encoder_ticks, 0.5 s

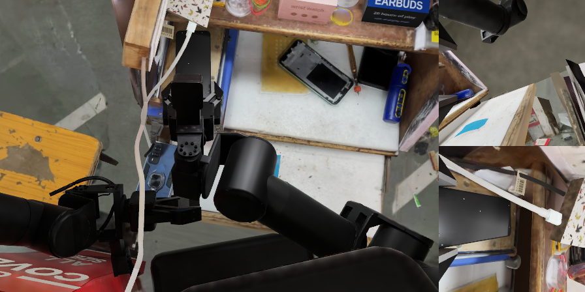R joints -11 -3 49 -108 -40 30 -74, 434 36 174, 84 -11 -52, -15 -99 -2, 70. L joints 96 142 17 -104 -60 29 57, 211 69 118, -11 -99 -9, 43 3 -90, 53. Camera 152 31 864, 23 -4 -97, -16 -99 0
1928,2009,2608,821,1593,2390,1210,70,3139,3662,2237,867,1361,2383,2691,53

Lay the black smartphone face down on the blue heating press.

1898,2008,2642,860,1578,2349,1176,50,3139,3662,2237,867,1361,2383,2691,54
